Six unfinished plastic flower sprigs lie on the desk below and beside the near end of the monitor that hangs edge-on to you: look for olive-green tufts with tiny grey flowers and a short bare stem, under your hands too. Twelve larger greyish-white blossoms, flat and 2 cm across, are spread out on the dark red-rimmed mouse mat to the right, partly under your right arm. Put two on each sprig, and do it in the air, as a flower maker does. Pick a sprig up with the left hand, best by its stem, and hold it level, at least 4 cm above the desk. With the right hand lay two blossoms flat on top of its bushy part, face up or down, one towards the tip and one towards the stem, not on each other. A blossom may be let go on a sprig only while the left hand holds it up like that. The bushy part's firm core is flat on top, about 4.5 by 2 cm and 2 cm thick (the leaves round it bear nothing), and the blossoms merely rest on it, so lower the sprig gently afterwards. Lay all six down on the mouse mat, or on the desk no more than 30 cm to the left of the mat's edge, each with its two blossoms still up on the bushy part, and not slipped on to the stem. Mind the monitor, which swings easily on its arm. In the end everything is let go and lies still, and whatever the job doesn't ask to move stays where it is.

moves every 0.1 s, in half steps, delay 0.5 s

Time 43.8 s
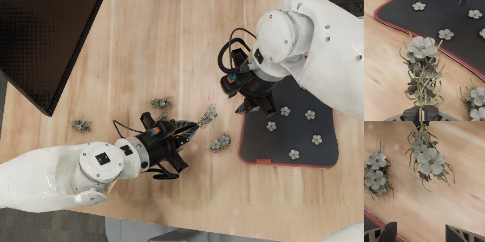C573 R500689307462591482457500590033e563601256 L475695296562564545559500419003e359648254

R521522506
R517518505
R513514506
R507508503
R504506501
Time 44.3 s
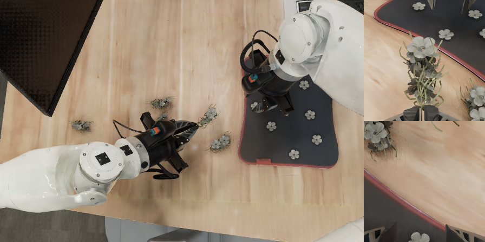C573 R509698309462591482457500590033e562603256 L475695296562564545559500419003e359648254

R507508503
R509510503
R509510505
R507508503
R504504501
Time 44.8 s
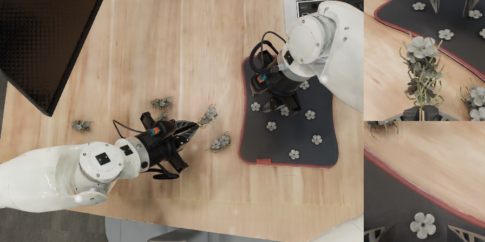C573 R512701310462591482458500591033e562605257 L475695296562564545559500419003e359648254

hold
hold
hold
R494506499
R489514498
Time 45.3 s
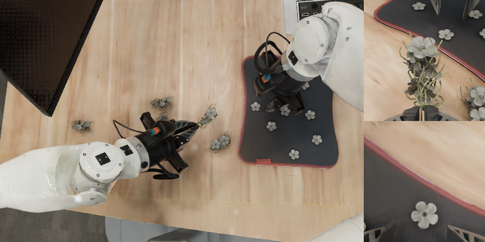C573 R514704311462591482458500591033e561605258 L475695296562564545559500419003e359648254

R485524495
R483530493
R487524494
R491514497
R494508499
R496508499
R498504498500500500467
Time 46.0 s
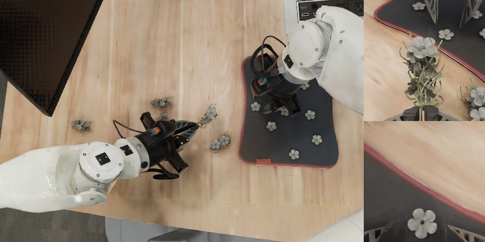C573 R512707311462591482457500590033e561606259 L475695296562564545559500419003e359648254

R498502500500500500467
R500500500500500500481
R500500500500500500482
R500500500500500500482
R500500500500500500482
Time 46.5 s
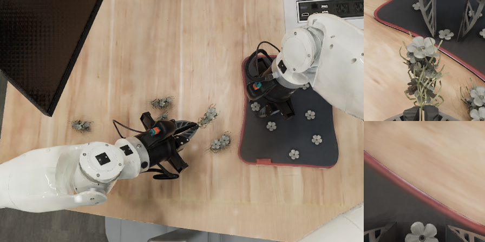C573 R510710310462591482457500590026e560607260 L475695296562564545559500419003e359648254

R500490500
R500478500
R489448498
R477426498
R450420492
R431424486
R426432482
R432438483
